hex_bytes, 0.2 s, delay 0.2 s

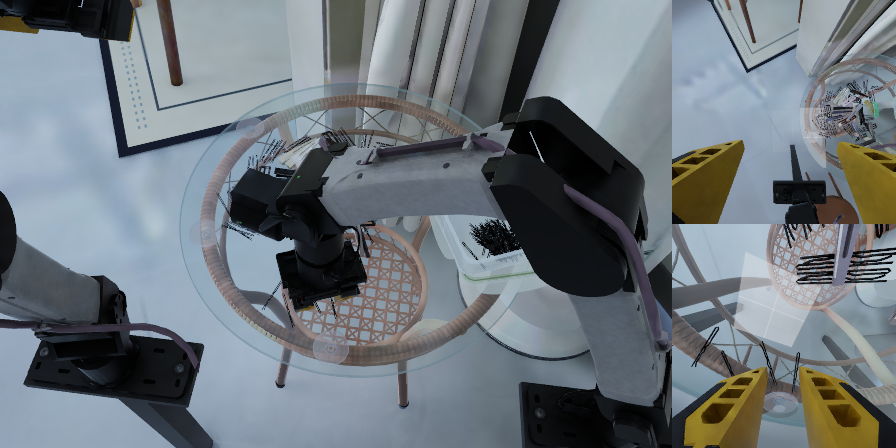R -17 683 327, 1 100 0, 96 0 26, 29. L -287 384 511, 8 89 46, 99 -1 -15, 94. Camera 695, 0 84 55, 100 0 0

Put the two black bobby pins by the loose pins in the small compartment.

7FD7FB8007FB807801CD7800800800800800800000
